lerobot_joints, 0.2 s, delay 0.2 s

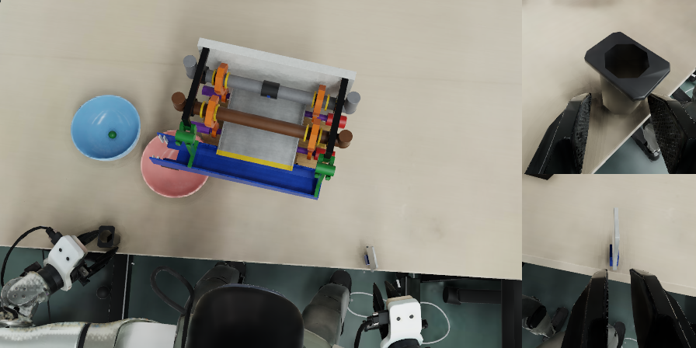R joints 56 -14 -26 -50 22 17 37, 133 -208 62, 83 25 -50, 29 -96 0, 16. L joints 18 88 -60 22 -85 -66 -42, 150 299 16, 68 -53 -50, -62 -79 -1, 41. Camera 77 -5 940, 26 3 -97, 13 -99 0
{"right_j1.pos": 56.0, "right_j2.pos": -14.5, "right_j3.pos": -25.9, "right_j4.pos": -49.6, "right_j5.pos": 21.8, "right_j6.pos": 16.6, "right_j7.pos": 37.4, "right_grip.pos": 19, "left_j1.pos": 17.7, "left_j2.pos": 88.4, "left_j3.pos": -60.2, "left_j4.pos": 22.4, "left_j5.pos": -85.0, "left_j6.pos": -65.6, "left_j7.pos": -41.7, "left_grip.pos": 50}

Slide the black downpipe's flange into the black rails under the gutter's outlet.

{"right_j1.pos": 56.0, "right_j2.pos": -14.5, "right_j3.pos": -25.9, "right_j4.pos": -49.6, "right_j5.pos": 21.8, "right_j6.pos": 16.6, "right_j7.pos": 37.4, "right_grip.pos": 19, "left_j1.pos": 16.4, "left_j2.pos": 87.6, "left_j3.pos": -60.4, "left_j4.pos": 21.8, "left_j5.pos": -83.0, "left_j6.pos": -64.5, "left_j7.pos": -39.9, "left_grip.pos": 47}
